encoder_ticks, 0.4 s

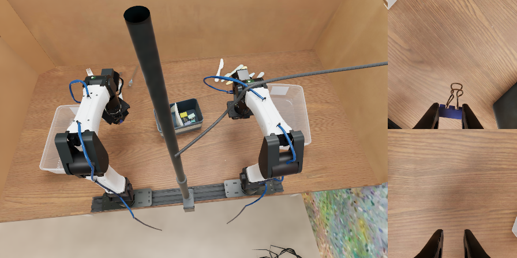R joints 5 79 66 -68 1 5, 268 -232 164, 16 0 -99, 0 -100 0, 19. L joints -2 91 81 -77 -5 -49, 292 254 175, 4 9 -100, 72 -69 -4, 20. Camera -188 -23 965, 46 -2 -89, -9 -100 -2
2107,2948,2803,1277,2054,2101,19,2022,3082,2969,1177,1986,1494,20

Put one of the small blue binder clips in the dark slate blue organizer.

2107,2948,2803,1277,2054,2101,19,1857,3085,2952,1170,1967,1392,16
